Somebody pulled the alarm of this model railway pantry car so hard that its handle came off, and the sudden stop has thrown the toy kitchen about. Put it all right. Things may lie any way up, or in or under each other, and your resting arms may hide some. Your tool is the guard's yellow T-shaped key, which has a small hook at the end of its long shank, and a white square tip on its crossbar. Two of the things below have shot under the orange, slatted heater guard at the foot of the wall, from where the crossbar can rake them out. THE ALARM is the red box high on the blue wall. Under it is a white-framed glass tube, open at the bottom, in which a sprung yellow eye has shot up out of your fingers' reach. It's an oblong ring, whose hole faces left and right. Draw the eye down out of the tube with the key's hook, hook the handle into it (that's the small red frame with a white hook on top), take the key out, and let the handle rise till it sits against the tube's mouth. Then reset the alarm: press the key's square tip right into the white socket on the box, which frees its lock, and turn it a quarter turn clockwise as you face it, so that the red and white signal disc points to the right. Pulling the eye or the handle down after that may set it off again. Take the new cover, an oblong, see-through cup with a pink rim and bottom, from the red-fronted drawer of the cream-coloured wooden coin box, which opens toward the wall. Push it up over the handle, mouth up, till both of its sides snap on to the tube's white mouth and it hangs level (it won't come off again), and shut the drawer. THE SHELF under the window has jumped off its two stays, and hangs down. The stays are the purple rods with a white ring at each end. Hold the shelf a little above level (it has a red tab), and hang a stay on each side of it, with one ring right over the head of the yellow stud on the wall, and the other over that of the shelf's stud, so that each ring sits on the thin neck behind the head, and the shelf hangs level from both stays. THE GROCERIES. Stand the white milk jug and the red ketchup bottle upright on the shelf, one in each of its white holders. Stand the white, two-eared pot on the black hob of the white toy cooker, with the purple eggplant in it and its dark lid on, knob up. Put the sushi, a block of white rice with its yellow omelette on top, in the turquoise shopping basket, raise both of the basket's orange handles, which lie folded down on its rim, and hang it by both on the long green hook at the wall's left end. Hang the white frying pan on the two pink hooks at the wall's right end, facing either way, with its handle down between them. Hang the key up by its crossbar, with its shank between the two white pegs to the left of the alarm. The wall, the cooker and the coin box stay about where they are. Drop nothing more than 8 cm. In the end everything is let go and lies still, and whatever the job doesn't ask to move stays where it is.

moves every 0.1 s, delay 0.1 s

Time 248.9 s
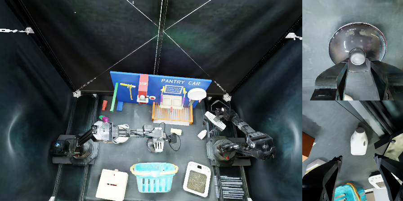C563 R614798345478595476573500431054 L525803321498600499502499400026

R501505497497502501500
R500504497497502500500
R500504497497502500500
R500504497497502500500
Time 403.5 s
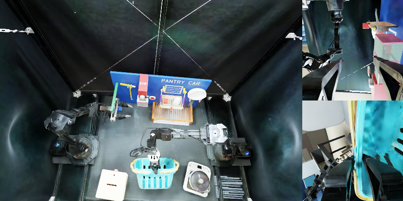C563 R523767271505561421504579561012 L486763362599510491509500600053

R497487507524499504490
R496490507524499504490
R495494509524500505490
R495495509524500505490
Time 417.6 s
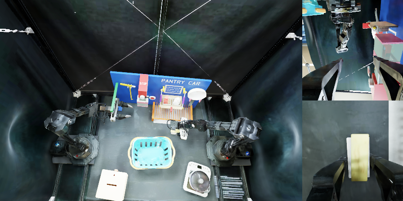C563 R563812344463593505512499599036 L486763362599510491509500600053

R500499500500500500466
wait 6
R498476501500502501490
R496454501500503500490
R488447503501510500490
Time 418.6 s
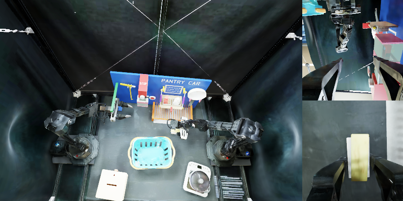C563 R563805344463593505515500599036 L486763362599510491509500600053

R482452503502515499490
R477458502503518498490
R476460502503518498490
R476462500503518498490
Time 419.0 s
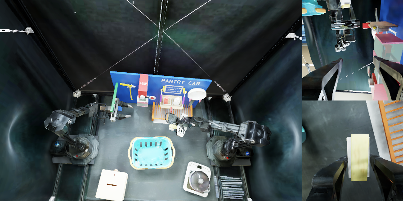C563 R555789345467593515539499592036 L486763362599509491509500600053

R476465499503519499490
R475469496503520498490
R475473494502520498490
R475478489502519497490
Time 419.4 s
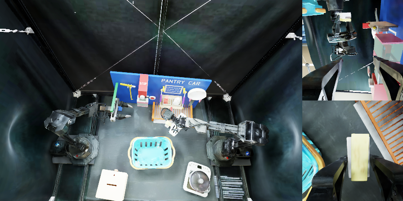C563 R548778343472593524559497580036 L486763362599509491509500600053

R475480486502519498490
R475485481502520498490
R475489478502520498490
R475493474502520497490
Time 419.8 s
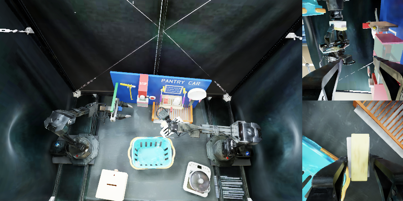C563 R539771337482593531579495561036 L486763362599509491509500600052

R475495471502520497490
R484498481502512498490
R485500480503511498490
R482501477503515499490
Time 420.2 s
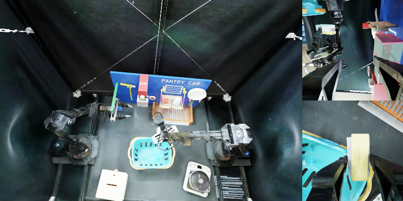C563 R532770328491593535590493543036 L486763362599509491509500600052

R485502479502512498490
R484504474502511498490
R484504475502513499490
R484504476502513499490
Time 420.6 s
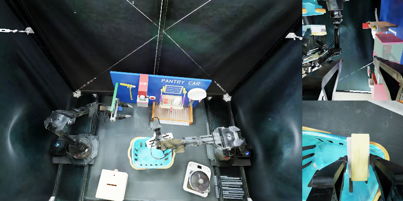C563 R526771318500593538597491524036 L486763362599509491509500600052

R490502484501507499490
R493501487501506499490
R493501489501507500490
R493502489502507499490
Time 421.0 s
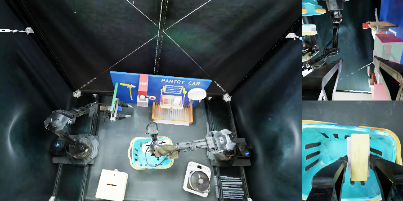C563 R522772312504592538598490514036 L486763362599509491509500600052

R493502489502505499490
R495502491501504499490
R495501493501504500490
R496501494501504500490
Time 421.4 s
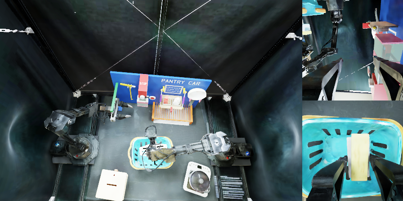C563 R520773308507592538599489509036 L486763362599509491509500600052

R496501493501503500490
R496500494501503499490
R497500496
R499499498
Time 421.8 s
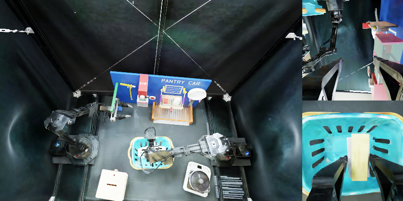C563 R519773306509592538599489505036 L486763362599509491509500600052

hold
hold
hold
hold
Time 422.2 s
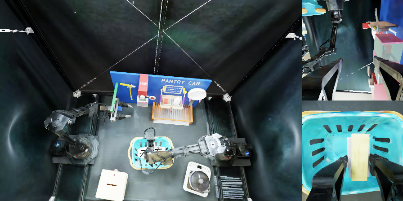C563 R519773305509592538599488504036 L486763362599509491509500600052

R499514501501500502490
R499530502
R501525501
R501527500500499502490
R502534500
